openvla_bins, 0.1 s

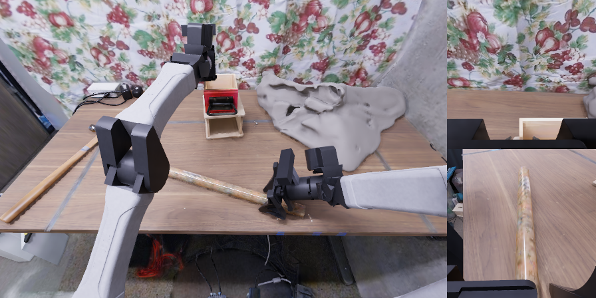R 122 150 584, -80 17 57, 32 -68 66, 64. L -65 -253 691, -3 -45 89, 100 -4 1, 27. Camera 545, -1 -69 -73

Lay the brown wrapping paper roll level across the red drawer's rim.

128 128 128 128 128 128 219 128 126 126 129 128 127 90
